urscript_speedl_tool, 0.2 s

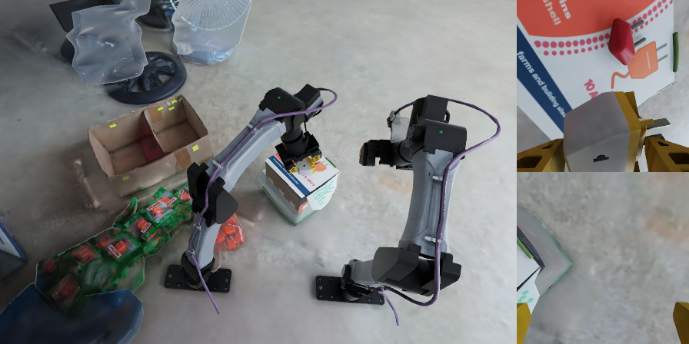R 345 590 437, 4 88 46, 100 1 -9, 93. L 132 628 450, 37 93 0, 89 -35 30, 48. Camera 894, 0 83 56, 100 0 0

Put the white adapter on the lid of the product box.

speedl(in_tool([0.000, 0.000, 0.000, 0.00, 0.00, 0.00]), a=5) # right
rq_move(0) # right
speedl(in_tool([0.004, -0.022, 0.099, 0.25, -0.13, -0.08]), a=5) # left
rq_move(138) # left
